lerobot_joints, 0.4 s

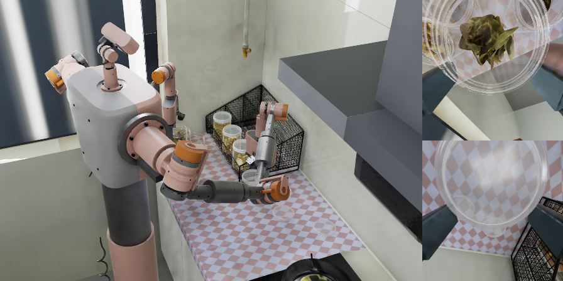R joints 154 -87 -129 -69 41 119 -137, 492 -158 167, 0 0 -100, 4 100 0, 76. L joints -114 -92 134 -127 -25 144 -23, 348 243 209, 0 1 -100, -65 -76 -1, 77. Camera -549 -1267 1354, 49 67 -56, 81 -59 0
{"right_j1.pos": 154.0, "right_j2.pos": -87.4, "right_j3.pos": -128.9, "right_j4.pos": -68.6, "right_j5.pos": 41.2, "right_j6.pos": 118.6, "right_j7.pos": -137.5, "right_grip.pos": 98, "left_j1.pos": -113.8, "left_j2.pos": -92.3, "left_j3.pos": 134.3, "left_j4.pos": -127.0, "left_j5.pos": -25.5, "left_j6.pos": 143.9, "left_j7.pos": -23.0, "left_grip.pos": 99}

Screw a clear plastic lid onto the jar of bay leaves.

{"right_j1.pos": 154.0, "right_j2.pos": -87.4, "right_j3.pos": -128.9, "right_j4.pos": -68.6, "right_j5.pos": 41.2, "right_j6.pos": 118.6, "right_j7.pos": -137.5, "right_grip.pos": 90, "left_j1.pos": -125.4, "left_j2.pos": -100.2, "left_j3.pos": 129.8, "left_j4.pos": -127.0, "left_j5.pos": -39.3, "left_j6.pos": 156.0, "left_j7.pos": -35.6, "left_grip.pos": 90}
